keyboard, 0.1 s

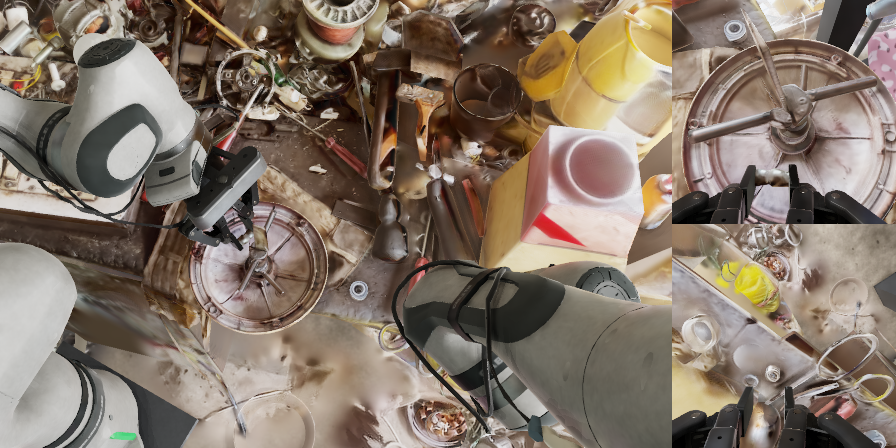R 204 949 274, -11 96 25, -91 0 -41, 30. L -142 967 400, 34 90 -27, -64 1 -77, 31. Camera 1013, 0 92 40, 100 0 0

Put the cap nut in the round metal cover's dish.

L> z15
